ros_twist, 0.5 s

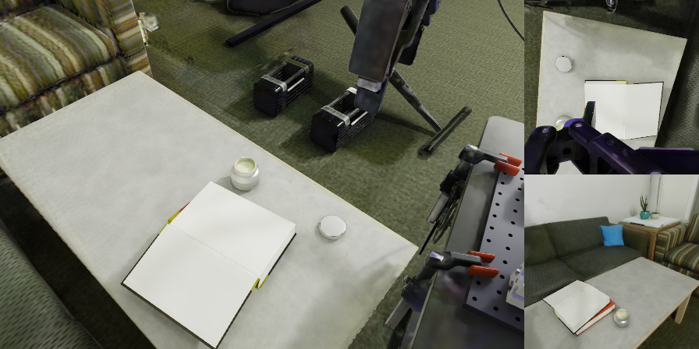R 312 138 565, -2 1 -100, 2 100 1, 89. Camera 254 452 771, 35 -57 -75, -85 -53 0

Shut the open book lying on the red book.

twist: {linear: {x: 0.089, y: 0.095, z: -0.242}, angular: {x: -0.38, y: -0.05, z: 0.02}}
gripper: {position: 0.089}
